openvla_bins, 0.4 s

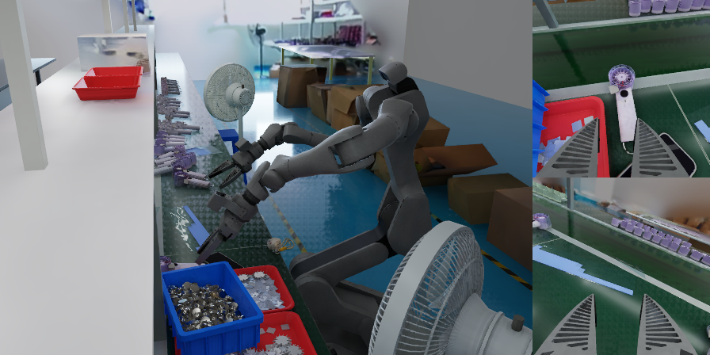R -211 13 2013, -76 61 -21, -59 -50 63, 76. L -206 245 1489, -64 74 19, -5 -29 95, 57. Base. Camera 816, 0 -94 -34

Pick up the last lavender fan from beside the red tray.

156 144 59 149 55 106 180 113 127 139 136 94 134 123 128 128 128
